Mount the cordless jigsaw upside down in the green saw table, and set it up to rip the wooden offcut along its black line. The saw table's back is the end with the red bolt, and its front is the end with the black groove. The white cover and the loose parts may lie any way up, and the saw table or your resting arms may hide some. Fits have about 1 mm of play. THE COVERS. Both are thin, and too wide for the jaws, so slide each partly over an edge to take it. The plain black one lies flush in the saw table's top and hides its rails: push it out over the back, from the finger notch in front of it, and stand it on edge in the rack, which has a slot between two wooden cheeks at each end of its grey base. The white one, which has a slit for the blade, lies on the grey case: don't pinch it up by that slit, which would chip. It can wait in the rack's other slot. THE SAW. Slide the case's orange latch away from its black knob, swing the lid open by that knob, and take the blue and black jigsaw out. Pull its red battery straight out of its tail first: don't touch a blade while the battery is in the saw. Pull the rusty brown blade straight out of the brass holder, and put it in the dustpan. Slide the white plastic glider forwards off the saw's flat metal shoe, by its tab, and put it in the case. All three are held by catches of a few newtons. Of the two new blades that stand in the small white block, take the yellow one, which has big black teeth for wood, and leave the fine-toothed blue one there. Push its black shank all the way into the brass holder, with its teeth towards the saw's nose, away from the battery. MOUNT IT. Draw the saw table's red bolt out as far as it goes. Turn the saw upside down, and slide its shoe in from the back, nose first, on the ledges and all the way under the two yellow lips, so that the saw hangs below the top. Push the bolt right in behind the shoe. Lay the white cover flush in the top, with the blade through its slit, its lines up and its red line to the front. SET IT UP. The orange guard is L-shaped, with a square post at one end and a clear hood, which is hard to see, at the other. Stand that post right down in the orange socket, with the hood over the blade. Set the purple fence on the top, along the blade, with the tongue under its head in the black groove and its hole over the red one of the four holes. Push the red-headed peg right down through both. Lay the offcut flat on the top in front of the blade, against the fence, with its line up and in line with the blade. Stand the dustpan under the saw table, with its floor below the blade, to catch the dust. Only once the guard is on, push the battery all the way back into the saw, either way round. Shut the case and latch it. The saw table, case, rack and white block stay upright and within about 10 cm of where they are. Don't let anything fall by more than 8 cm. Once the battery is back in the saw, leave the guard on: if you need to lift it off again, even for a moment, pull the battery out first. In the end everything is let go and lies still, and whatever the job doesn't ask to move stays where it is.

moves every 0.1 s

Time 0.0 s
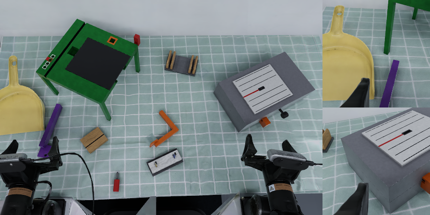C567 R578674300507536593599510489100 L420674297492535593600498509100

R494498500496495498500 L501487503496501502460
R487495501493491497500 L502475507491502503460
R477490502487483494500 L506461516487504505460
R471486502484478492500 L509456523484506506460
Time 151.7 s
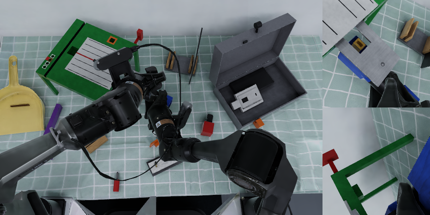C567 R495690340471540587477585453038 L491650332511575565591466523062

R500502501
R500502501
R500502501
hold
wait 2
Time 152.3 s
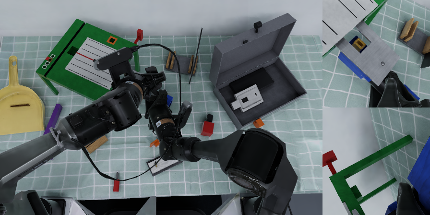C567 R495691340471540587477585453038 L491650332511575565591466523062

hold
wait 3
R497500500501500500490
R495501500
R493501501
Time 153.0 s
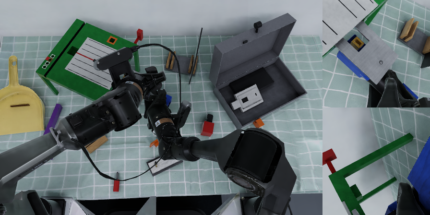C567 R494691340470540587477585453038 L491650332511575565591466523062

R493501501
R494501501
R496501501
R498501502
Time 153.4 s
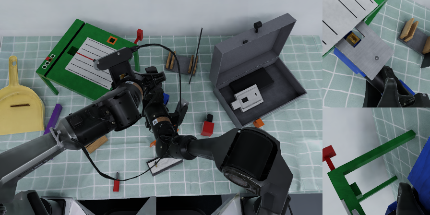C567 R493691342470539587478586454038 L491650332511575565591466523062

R500501504
R501501502
hold
R497501500
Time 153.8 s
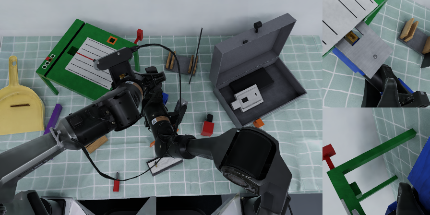C567 R492691342470539587478586454038 L491650332511575565591466523062

R494502500
R492502500
R493502501
R493502501
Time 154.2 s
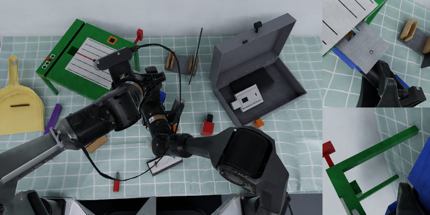C567 R490691343470539587478586454038 L491650332511575565591466523062

R493502501
R496502500
R498502499
R500502498
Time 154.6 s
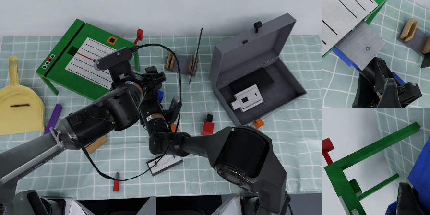C567 R488691344470539587478586454038 L491650332511575565591466523062

R500502498
R500502498
R501502498
R501502498
R501502498
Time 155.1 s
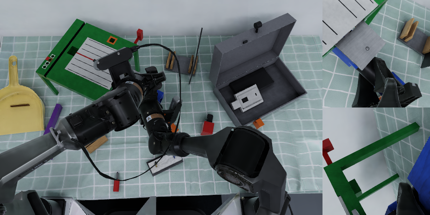C567 R488691344470539587478586454038 L491650332511575565591466523062

R501501499
R501501499
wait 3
R495501502
R490500504
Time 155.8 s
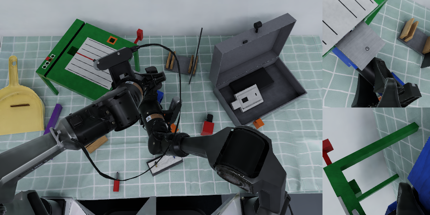C567 R488691344471539587477586454038 L491650332511575565591466523062

R485500507500499501490
R483500508
R483499509
R482499509
